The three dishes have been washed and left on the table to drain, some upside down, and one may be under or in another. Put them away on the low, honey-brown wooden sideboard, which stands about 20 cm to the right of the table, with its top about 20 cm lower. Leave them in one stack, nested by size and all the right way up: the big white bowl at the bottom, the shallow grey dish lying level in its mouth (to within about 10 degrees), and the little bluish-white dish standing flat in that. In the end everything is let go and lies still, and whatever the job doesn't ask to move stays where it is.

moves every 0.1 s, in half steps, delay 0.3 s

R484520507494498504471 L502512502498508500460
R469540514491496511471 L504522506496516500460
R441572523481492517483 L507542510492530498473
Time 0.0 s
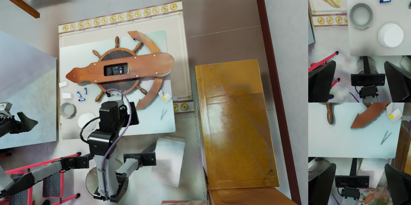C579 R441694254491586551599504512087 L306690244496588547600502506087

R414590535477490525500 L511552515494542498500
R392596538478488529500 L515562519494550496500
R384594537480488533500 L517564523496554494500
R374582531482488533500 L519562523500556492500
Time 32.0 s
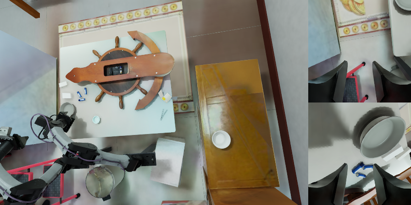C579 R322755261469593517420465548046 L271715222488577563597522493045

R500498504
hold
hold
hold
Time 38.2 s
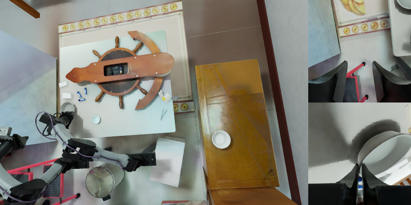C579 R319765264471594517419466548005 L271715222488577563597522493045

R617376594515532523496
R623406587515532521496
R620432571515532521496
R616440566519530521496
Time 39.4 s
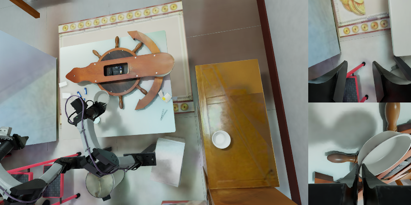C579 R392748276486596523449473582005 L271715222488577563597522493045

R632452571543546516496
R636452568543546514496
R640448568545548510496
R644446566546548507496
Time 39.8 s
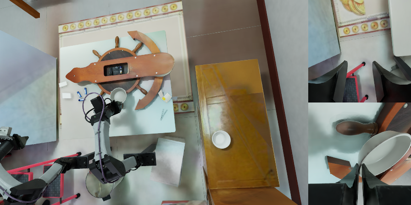C579 R417749277490595529470469590005 L271715222488577563597522493045

R647444558546548503496
R653444553546550501496
R657444545546550497496
R660446539546550493496
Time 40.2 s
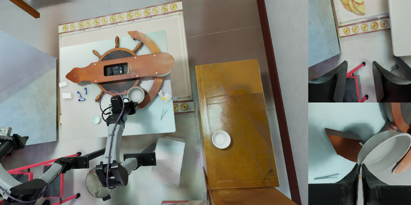C579 R443750276498593537496463593005 L271715222488577563597522493045

R664448529544550492496
R668448523543550490496
R671450514541550486496
R671456506539548484496
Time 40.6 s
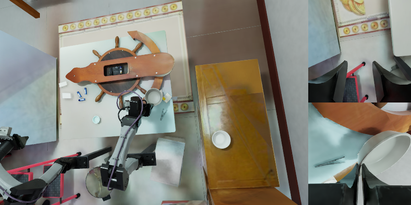C579 R467751272509591541521458588005 L271715222488577563597522493045

R670466496535548482496
R672476488531548482496
R671488478527546482496
R673488472525546481496
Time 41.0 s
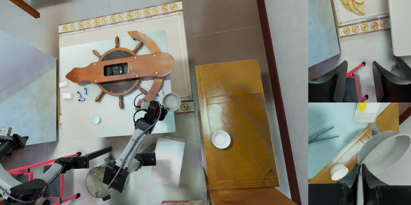C579 R491751264522588543543452576005 L271715222488577563597522493045

R672490466525544479496
R672488464523544477496
R674486458523542473496
R678482454522542471496
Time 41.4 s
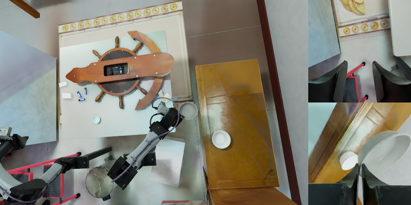C579 R512757251532588536561452563005 L271715222488577563597522493045

R677484446522542469496
R675488440520542469496
R667506439516538469496
R663520437512536471496
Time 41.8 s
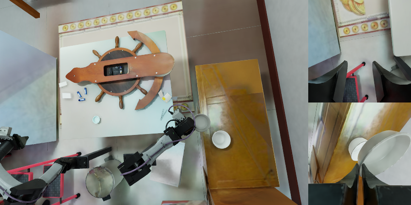C579 R529766234538589526575454548005 L271715222488577563597522493045

R651544443511532473496
R645560448509528475496
R628562465507522476496
R615558480507518476496
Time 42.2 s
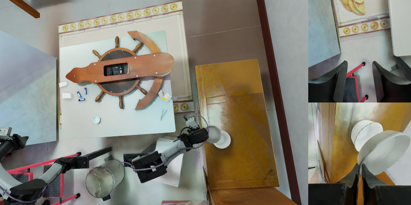C579 R543777219541589518584455532005 L271715222488577563597522493045

R602532496506512472496
R596514503508510469496
R589488507508508469496
R583476507508506469496
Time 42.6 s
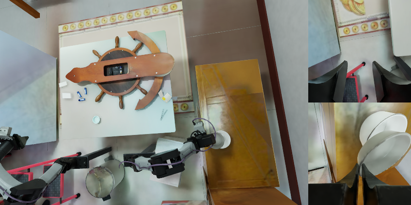C579 R550796210537592512589461524005 L271715222488577563597522493045

R570476506507506474496
R566476506507506476496
R567476508507506476496
R567476508509504475496
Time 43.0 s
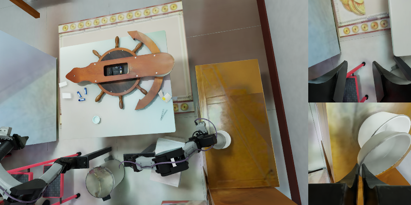C579 R553799209540591511588459523005 L271715222488577563597522493045

R558476507507504478496
R544476506505504480496
R535478508505502484496
R525484509503500488496
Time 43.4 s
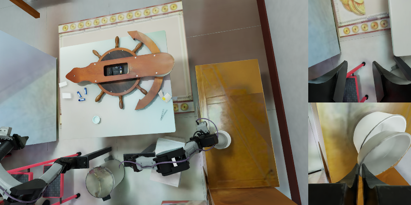C579 R556799209543590511587456522005 L271715222488577563597522493045

R514490505502500492496
R506496504
R500500502
R498502500
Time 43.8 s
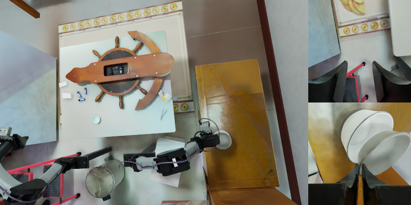C579 R561796210549586513584449520005 L271715222488577563597522493045

R496502500
R496502500
hold
R496502500
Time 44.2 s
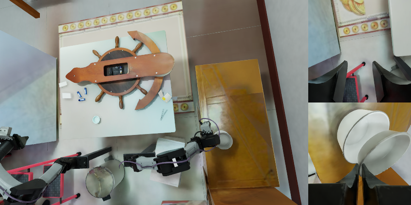C579 R562796210550585513583448519005 L271715222488577563597522493045

hold
R496502500
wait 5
R502510502
R506518504
R510530507500500498496
R517534509
R521526509502500492496
R523514511502500492496
R523508511502500492496
R517510509502500492496
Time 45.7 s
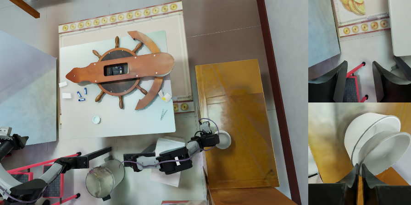C579 R561802210548587512585450520005 L271715222488577563597522493045

R513514509
R509516510
R509510510
R504508508
